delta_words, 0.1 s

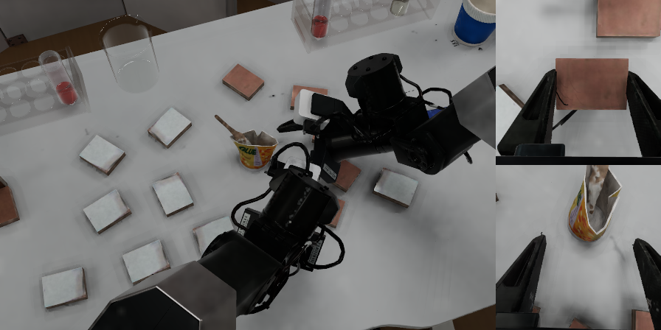R 54 701 368, -82 56 10, 13 1 99, 71. L 53 702 246, 21 85 48, 93 -1 -38, 56. Camera 741, 0 90 44, 100 0 0

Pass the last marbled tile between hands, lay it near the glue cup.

R left 1 up 1 tipaway 0 open 1 L right 1 down 5 away 1 tipaway 0 close 41
